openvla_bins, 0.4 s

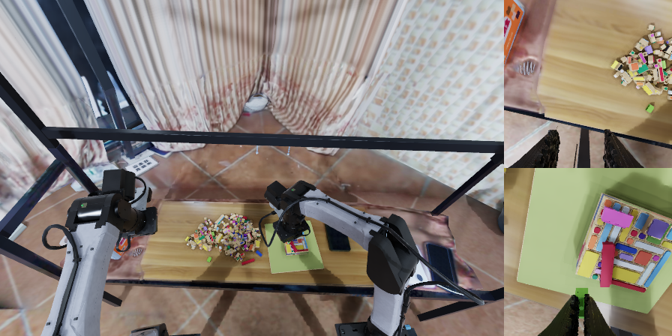R 127 244 777, 2 69 72, 92 -30 26, 7. L -300 168 643, -7 36 93, 98 -13 12, 31. Camera 843, 1 -67 -74

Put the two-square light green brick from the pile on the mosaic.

143 127 137 127 133 132 7 128 128 128 128 128 128 82
